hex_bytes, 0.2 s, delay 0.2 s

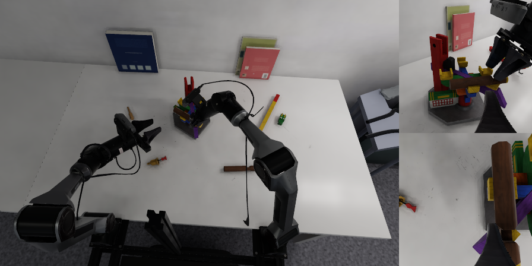R -1 779 536, -41 86 29, 59 1 81, 41. L -146 708 444, 74 18 64, 66 -4 -75, 40. Camera 948, 2 86 51, 100 -2 0

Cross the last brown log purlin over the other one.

6F390576580F7E1B1C849800800800800800800974
